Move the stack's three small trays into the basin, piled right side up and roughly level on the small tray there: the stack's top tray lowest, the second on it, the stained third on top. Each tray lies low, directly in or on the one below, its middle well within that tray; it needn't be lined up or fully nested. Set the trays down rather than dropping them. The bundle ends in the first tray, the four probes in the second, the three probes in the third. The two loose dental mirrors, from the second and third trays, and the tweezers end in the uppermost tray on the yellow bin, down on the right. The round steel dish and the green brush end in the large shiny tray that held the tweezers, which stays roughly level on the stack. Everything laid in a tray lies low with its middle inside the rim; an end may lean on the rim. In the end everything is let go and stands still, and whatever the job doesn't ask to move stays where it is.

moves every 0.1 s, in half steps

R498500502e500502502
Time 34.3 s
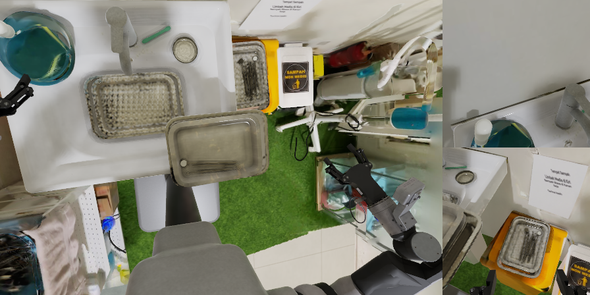C607 R613630221465560572590501543070e606621106 L430627268520557579597501475071e395620145

R491500507502498502500e503506506
R480502516503494506500e506512513
R466502526505488509500e509516523
R457500533507486509500e512522530
R446496539509484511500e513526538
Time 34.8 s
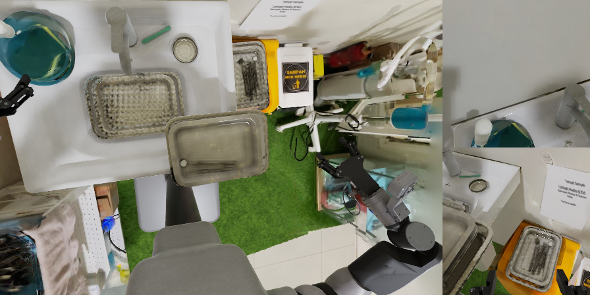C607 R605630226455555571586505551070e608624111 L430627268520557579597501475071e395620145

R438494544510480513500e514530544
R429492547510476513500e517530553
R419488548510474513500e518530561
R411484547510470513500e520528565
R403480546511468511500e519524571
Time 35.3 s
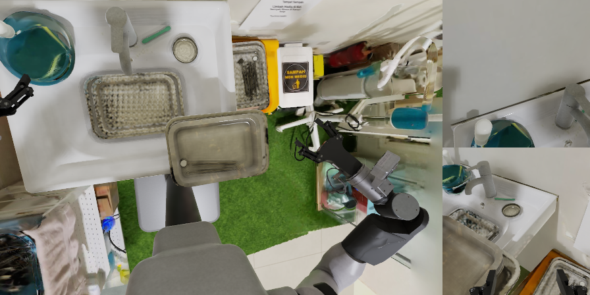C607 R588629236437544563574509567070e612630122 L430627268520557579597501475071e395620145

R400478543511466509500e520522577
R396474537511466507500e520516579
R397474531511464506500e520510581
R396476525510464503500e521502585
R401480517508464499500e521494585
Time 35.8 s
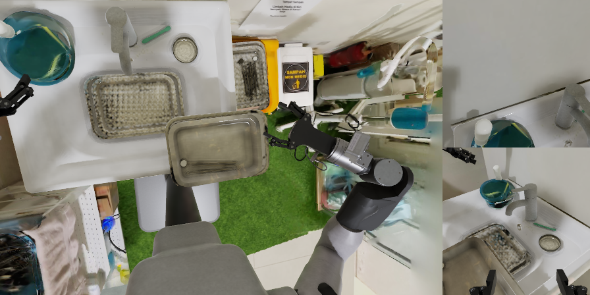C607 R559624245416535541546506589070e617633144 L430627268520557579597501475071e395620145

R406482512509464495500e521486585
R412486507507466491500e521478585
R421494502506468489500e522470581
R434500499506468487500e520464575
R446508499504472484500e519458569
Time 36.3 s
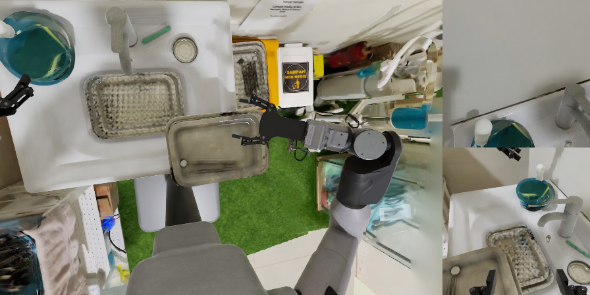C607 R538623245411542517518499598070e623627164 L430627268520557579597501475071e395620145

R460512499505476480500e520452563
R472518498503480478500e519448555
R486522500503482478500e518446547
R499526504501486478500e517444541
R511528507499490478500e518442533
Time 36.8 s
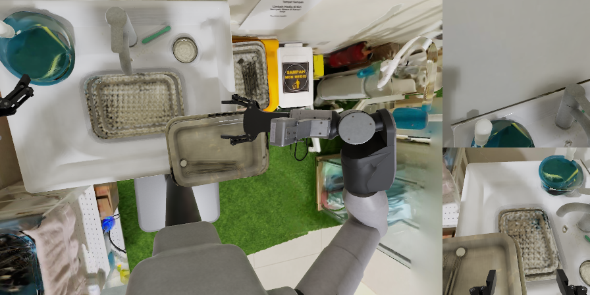C607 R533629244417556504502496600070e627615176 L430627268520557579597501475071e395620145

R521528509501492478500e517444524
R531526510501494478500e516446518
R537526511499498480500e515450512
R543524514498500482500e513452506
R547520514498502482500e512456502
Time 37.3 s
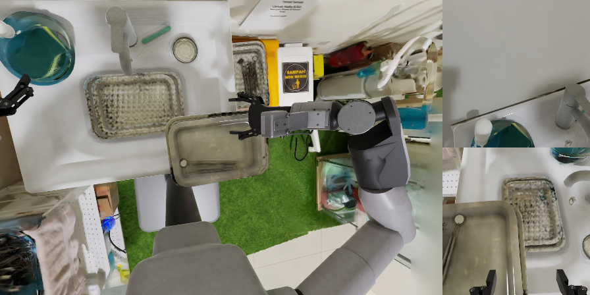C607 R542637246430571499497499600070e631602180 L430627268520557579597501475071e395620145

R549518514500504484500e510460497
R547514514500504486500e511466493
R545514512500506488500e509470493
R539510509499506490500e507474493
R535508507499504492500e507480493
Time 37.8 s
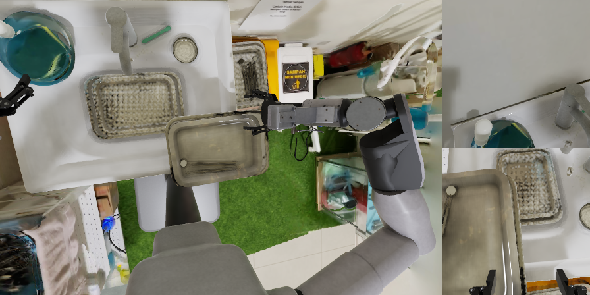C607 R552641248438578500500500600070e633594178 L430627268520557579597501475071e395620145

R527504508e505484495
R521504507501504496500e503488494
R514502504e502494496
R506500501e500498498
hold
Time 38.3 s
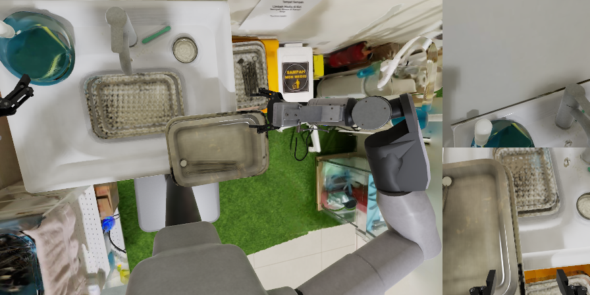C607 R556642249440580501502500600070e634592177 L430627268520557579597501475071e395620145

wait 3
L506500501e500500502
L520498505500506498500e499500508
L539496509501514496500e498498516
L555494513503518494500e497498524
L573492512503524494500e498496532
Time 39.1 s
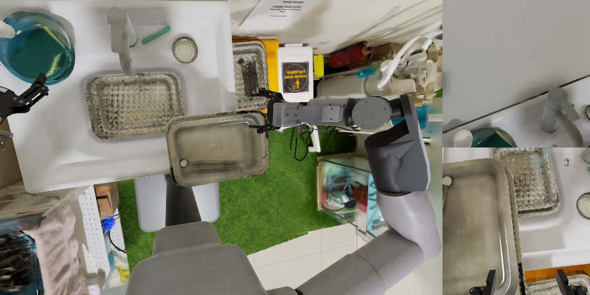C607 R556642249440580502502500600070e634592177 L439627269531556577593498465071e395620149

L588490509501528494500e497492540
L594488508501532494500e494488546
L600488503501536496500e494484548
L601490495500538498500e496480550
L601492487500540498500e494476550
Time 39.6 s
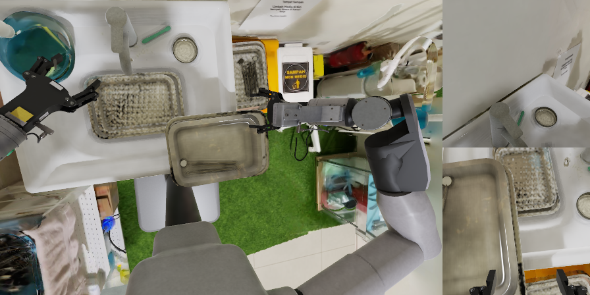C607 R556642249440580502502500600070e634592177 L465625269556554563577493437071e393616160

L593496480498540500500e494470548
L584500473498540504500e494466548
L571504467497540506500e494462544
L557510461495538507500e495458540
L541514461493536511500e495456536
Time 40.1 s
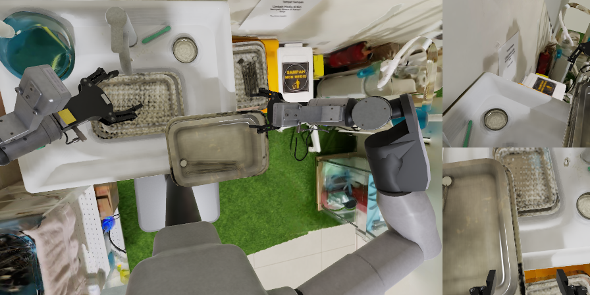C607 R556642249440580502502500600070e634592177 L484627259572559536549492413071e392607170

L529516459493534511500e496454534
L515516462493530511500e495454526
L501520462490526513500e495456520
L492520465490522513500e496458516
L486516468490520513500e496460512
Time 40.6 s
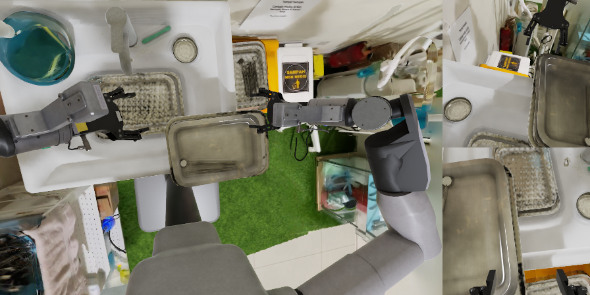C607 R556642249440580502502500600070e634592177 L487631249573567513528488405071e391598176

L481514473493516511500e497464508
L479510479493512509500e498470504
L480510481493510509500e498478502
L485506488495508505500e498484502
L491502495e498490500
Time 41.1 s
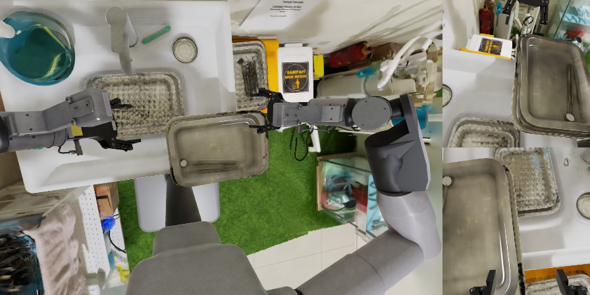C607 R556642249440580502502500600070e634592177 L483634243568573499518482403071e390591177

L494502499e498494498
hold
hold
hold
hold
L510498499504506502500e503498508
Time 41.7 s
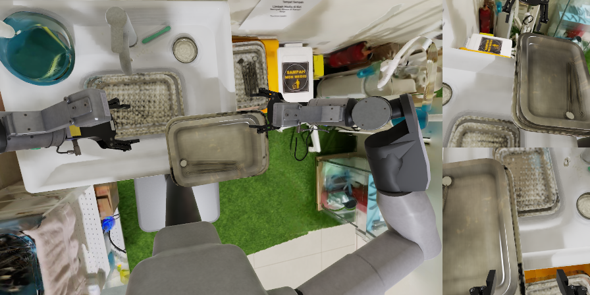C607 R556642249440580502502500600070e634592177 L483635243567574499517483403071e391590179

L543494492514522504500e512494530
L586488475526544503500e525484556
L617488453537564507500e540470578
L626492434545580514500e557450592
L616504414550592523500e572426596
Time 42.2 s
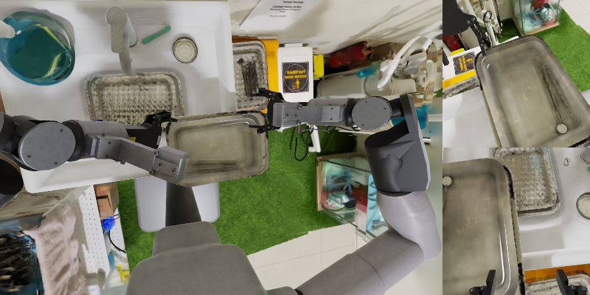C607 R556642249440580502502500600070e634592177 L504633235561579491476508403071e398585192

L587522402550600531500e585406588
L547542401547600538500e594392571
L505554418543596544500e597384549
L468556439536584547500e593388528
L446550465531568544500e582402509
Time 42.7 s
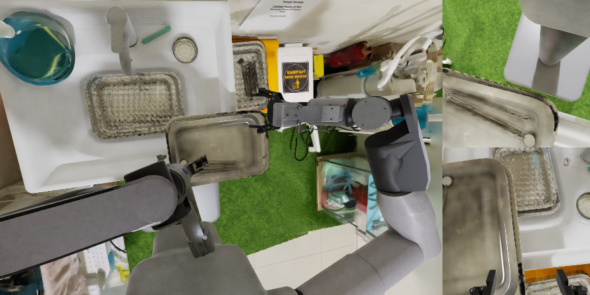C607 R556642249440580502502500600070e634592177 L511645213517598491406514470071e421558208

L442536482521552537500e565424498
L458520495513530524500e541454495
L482508502505510511500e518482498
L496502501
hold
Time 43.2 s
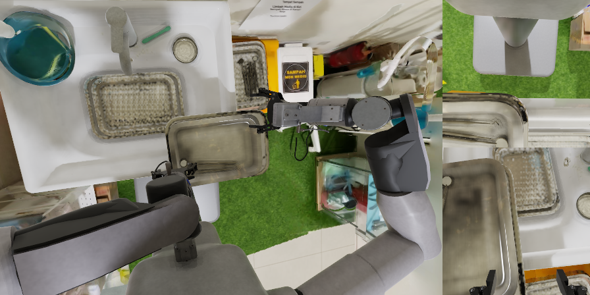C607 R556642249440580502502500600070e634592177 L505648212502600497401502488071e429549207

hold
hold
R499510494500496500464 L500506500500500500463
R499520490502494500464 L502512498500500500463
R500526486502494500477 L504516499500500500476e518488500
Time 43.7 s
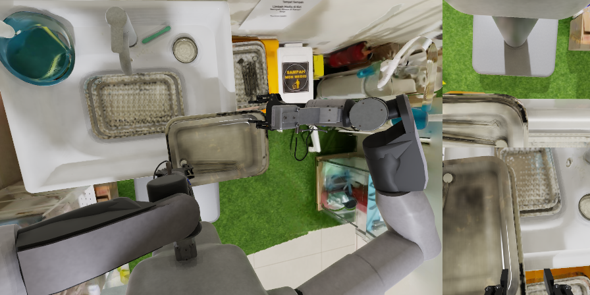C607 R555643248440580501500499600040e634592177 L505649212502600497401502489040e430549208

R500526484502494500494 L504516501500500500494e520484499
R498522486 L501512504
R500520488500496500500 L502510502
R500518488502494500500 L502510500
R499512492 L502506500
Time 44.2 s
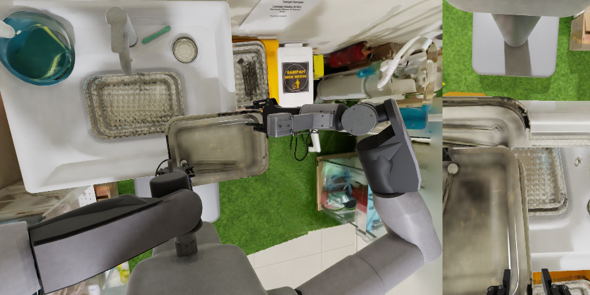C607 R555648245439580501496496600035e634592175 L506653212502600497401501489035e433547208

R495510493500496500500 L502508500e512490500
R492512497 L502510502e512490500
R490512497502496500500e499492508 L500508502
R490512497e499490508 L502506502
R492506499502496500500 L502508502
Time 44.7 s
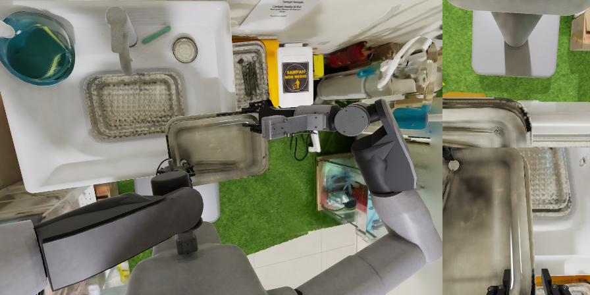C607 R554651245440580500493495600035e634592176 L506655212502600497401501489035e435546208

R492504499 L500508500
R492506499500496500500 L500506500
R494506499 L502506500
R494506499502498500500 L502506500
R496506501 L500506500
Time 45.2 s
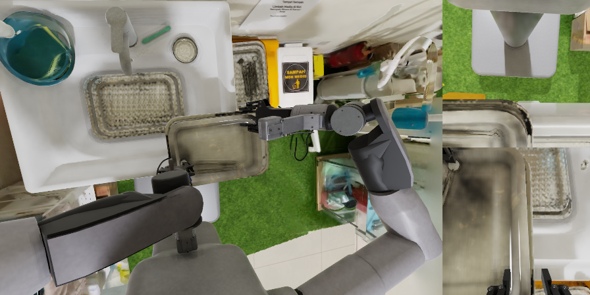C607 R552652245439580500491494599035e634592177 L506656212502600497401501489035e435547209

R496506498500496500500 L500506502
R494506497 L502506502
R494506497 L502506500
R496508499500498500500 L502506500
R496508498 L500506500
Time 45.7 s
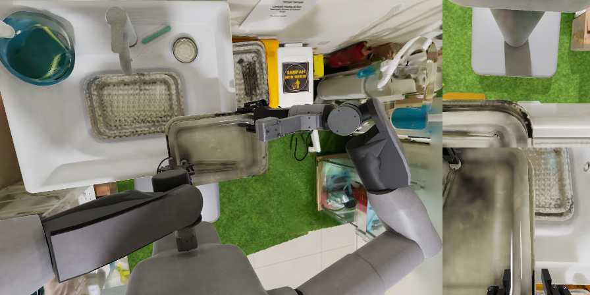C607 R551653245440580499489493599035e634592177 L506657212502600497401502489035e436547209

R496506498e499490504
R496506499e499490504 L500504500
R498502502 L502506502
R496502501 L502506500
R496502499502498500464 L500504500500500500466
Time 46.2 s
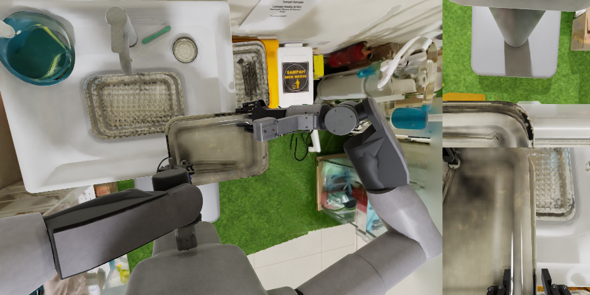C607 R550654244440580499489493599029e633591178 L506658212502600497401501489028e436548210

R498502500502498500464 L500502502500500500466
R498502498500498500478 L500500502500500500479
R500502500500500500482 L500500500500500500481
R500500500500500500482 L500500500500500500481
R500500500500500500482 L500500500500500500481
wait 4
R498492500494500499490 L498490500496500498490
R496484499490500499490 L496478501492500497490
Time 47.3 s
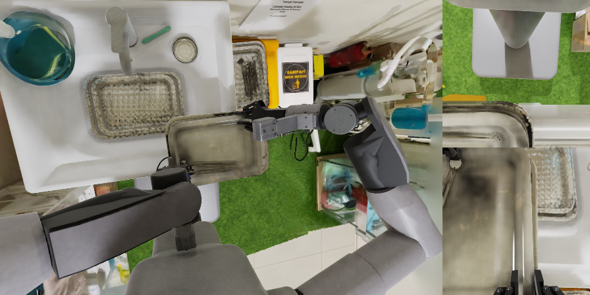C607 R550654244440580497489496599017e633591179 L506657211503600494401502489020e435548209

R495476505490500497490 L496470503490498497490
R495474507492500497484 L497468506492498497490
R495472507492500499484 L497468508492500497490
R495474505492500499484 L497472506492500497490
R495484505 L499484506e499486492
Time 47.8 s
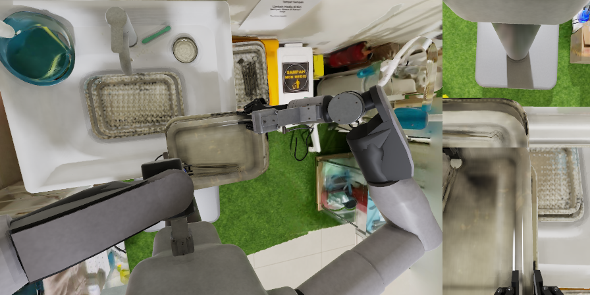C607 R549649244442581490489504599016e631591183 L505650211505599486401503489019e431547207

R497492506e499490504 L499494504e505486495
R498494502e500490502
R500494502
R500496502
hold
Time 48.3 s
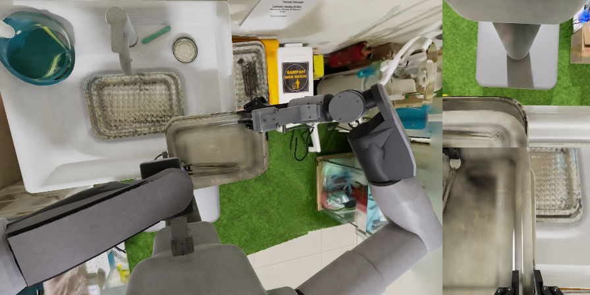C607 R549648245442581490489504599016e631590184 L505650212505599486401504489019e431546206

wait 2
R488496502 L489498505
R477494503 L477496507
R471492504500502500490 L471494508500502500490
R471492504 L471494508
R471492506 L471494508e484486482
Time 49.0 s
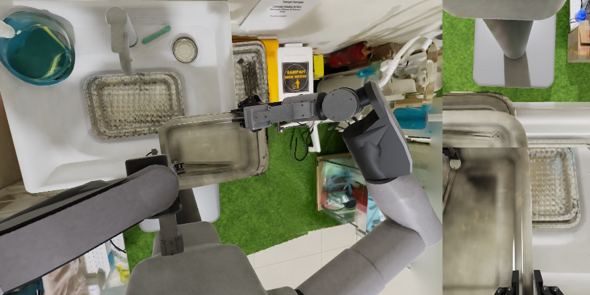C607 R544647246442581491490505599016e630590187 L499649214505599486401504490019e426545204

R471492506500500500490 L471494508e484486482
R471492506e489484521 L470494510500502500490
R473492507500502500490e489482521 L472494511
R475492507 L475496509
R473496507 L472498511
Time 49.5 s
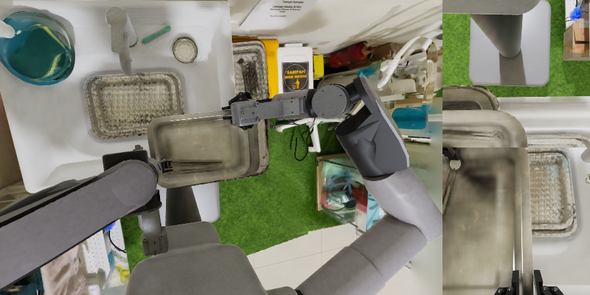C607 R538646248442581491491505600016e627588192 L492648216505599486401504491019e422544200

R471500506 L470500510498502500490
R471500506 L470500510
R471500506498502500490 L470500510
R471500506 L472500511
R473498509e485490520 L472500513
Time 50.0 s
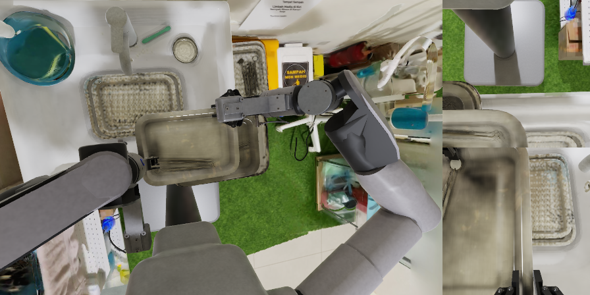C607 R531646249442581491492506600016e624589196 L485648218505599485400504492019e417546197

R473498509e486488518 L472500513
R473498507 L472498511500502498490
R473498507500502498490 L472498511
R473500507 L472500513
R473500509 L472500513
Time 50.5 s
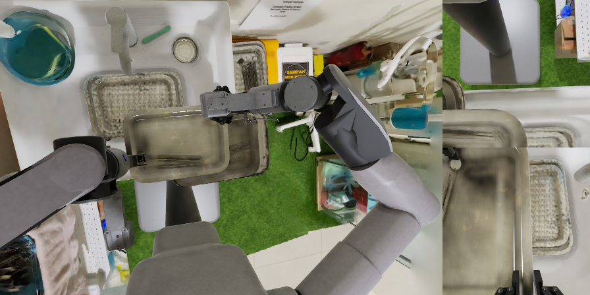C607 R525646251443582491493506600015e620588201 L479648220506599484400505493018e412547195

R473500509 L472500513
R473500507 L472498513502502500490
R471500506500502500490 L470498512
R473500507 L472500513
R473500507 L472500511e479518491
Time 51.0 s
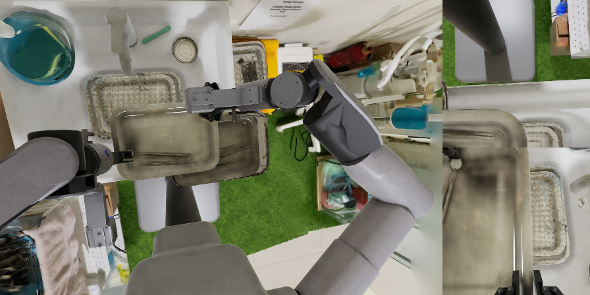C607 R518646253443582492494505600015e616588205 L471648223505599485400505494018e408549191

R473500507 L472500513e479520489
R473500507498502500490 L472500513500500500490
R473500507 L472500513
R471502506 L470500512500502500490
R471500506 L470500512
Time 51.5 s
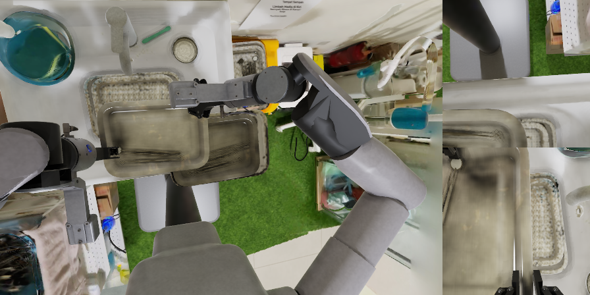C607 R511646255443582492495506600015e611589209 L464648225505599484400505496018e404552189

R471500506500502500490 L470500512
R473500507 L472500511
R473500507 L472500511
R471500506 L470500512
R471500506500502502490 L470500512500502500490
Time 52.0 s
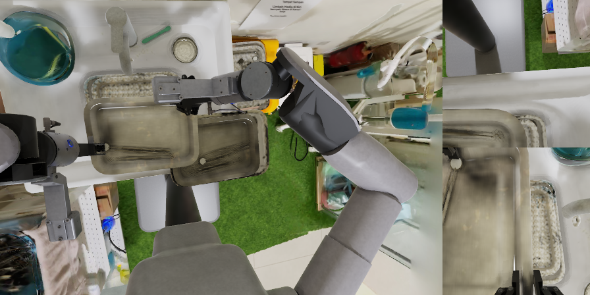C607 R504646257443582493496506600015e606590213 L458648227505599484400505497018e401554186

R471500506 L470500512
R471500506 L470500512
R471500506498502500490 L470500512
R471500506 L470500512
R473500507 L472500511500500500490
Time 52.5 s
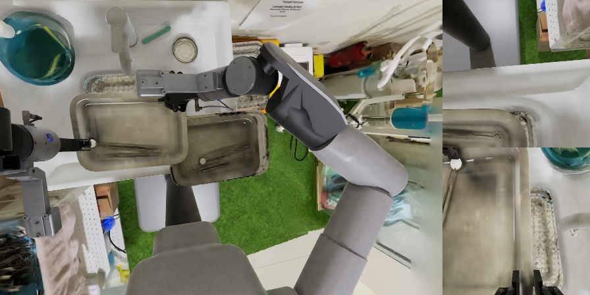C607 R498647259443582493498507600015e601590216 L451648230505599484400505498018e399556184

R473500505 L472502511
R471500504 L470502512500502500490
R469500506500502500490 L470502512
R469500506 L470502512
R471500504 L470502510
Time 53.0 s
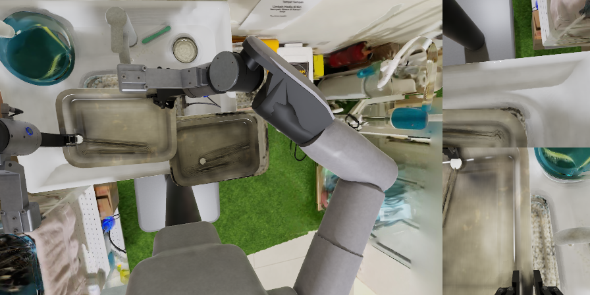C607 R491647261443582494499506600015e595591219 L444648233505598484400505499018e398557183

R471500504 L470500510
R469500504498502500490 L470500510502502500490
R471500504 L470502510
R477510505 L479512509
R481520506 L483520508
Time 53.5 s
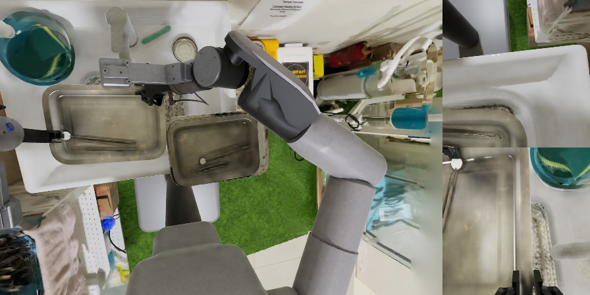C607 R485648263443582494500507600015e589592221 L437649235505599484400505500018e396560181

R484526502 L485526506
R484526502 L485526506
R484526502498502500490 L485526506498500500490
R484526502 L483526506
R484526500 L485524504
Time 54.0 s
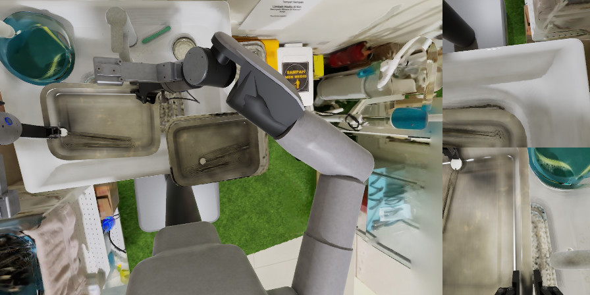C607 R482654264443582495501507600015e585595222 L433656236505599484400505500018e395563183

R490528499 L492526503
R496530499 L498530502
R500532498 L502532500
R500532498 L502530500
R498532498 L500530500
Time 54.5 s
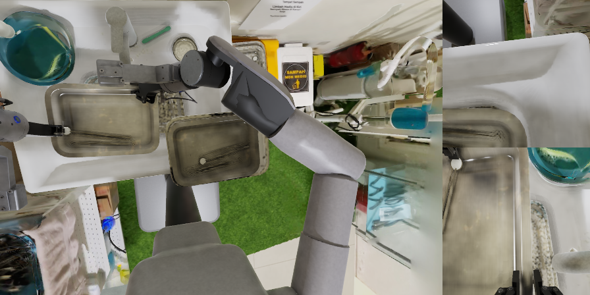C607 R481660264443582495501507600015e584598222 L433662237505599484400505500018e395567184

R498532498 L500530500
R500532498 L502532500
R500528498 L502528500e498526504
R500528498 L502526500e497526506
R500530498 L502528502
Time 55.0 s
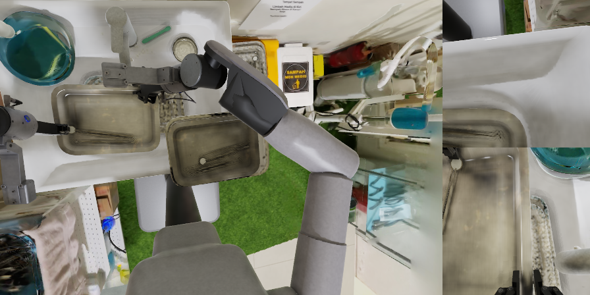C607 R481668264443582495501507600015e583601221 L433670237505599483400505500018e395572186

R500532500 L502530502
R502532500 L504532502498500498490
R502532500 L504530502
R500532498498500500490 L504530501
R500532500 L504530501
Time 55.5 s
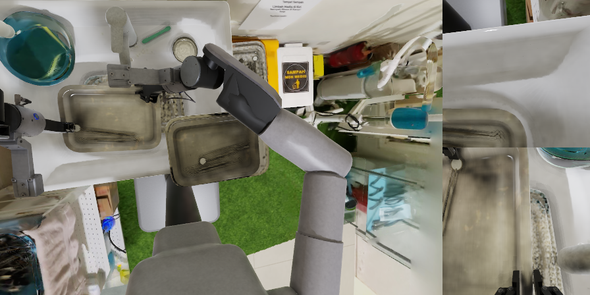C607 R482676265443582494501508600015e582604221 L434677237506598483400506500018e396576188

R502528500 L504526501
R505524505498498500490 L509524505
R511524509 L515522508500498500490
R513524512500496500490 L517522510
R513524512 L517522508500496500490
